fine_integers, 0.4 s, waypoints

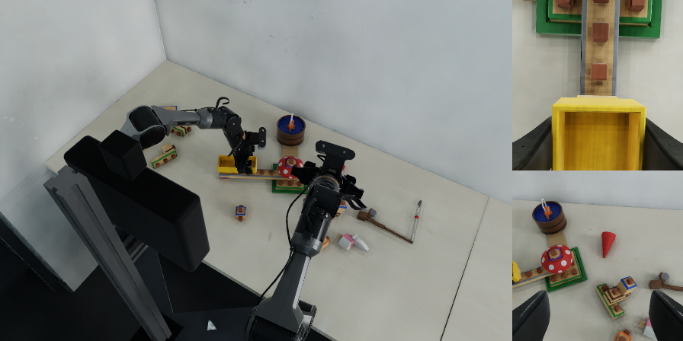R 255 -231 373, 75 22 -63, 19 -97 -11, 69. L 378 78 75, 14 -23 -96, -87 -49 -1, 52. Camera -346 -411 1176, 51 33 -79, 53 -85 -1
25483,-23119,37327,-26726,-1894,-12499,6901,37751,7824,7519,25786,-15186,3629,5168

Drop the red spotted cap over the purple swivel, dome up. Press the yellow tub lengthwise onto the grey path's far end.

25485,-23130,37326,-26728,-1895,-12501,6996,37715,7817,7090,25766,-15236,3444,1089
